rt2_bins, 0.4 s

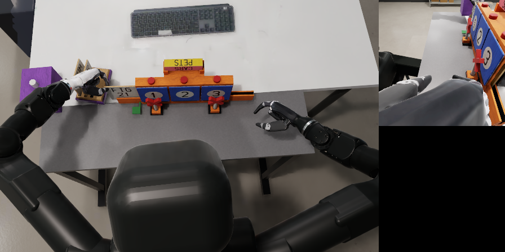R 389 -238 167, -7 89 -45, 100 8 0, 32, tips -22 89 167, -23 140 175, -27 102 120, -46 104 116, -64 103 111. L 524 248 131, -12 -63 -77, 99 -8 -9, 4, tips -5 99 162, -4 129 171, 7 100 122, 26 105 118, 44 108 116. Camera 55 -34 1146, 31 1 -95, -2 -100 -2

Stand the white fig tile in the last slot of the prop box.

0 128 128 128 128 128 128 150 128 128 128 128 128 128 128 128 128 128 128 128 128 128 128 127 130 149 128 128 128 255 128 128 128 128 128 128 128 128 128 128 128 128 128 128 128
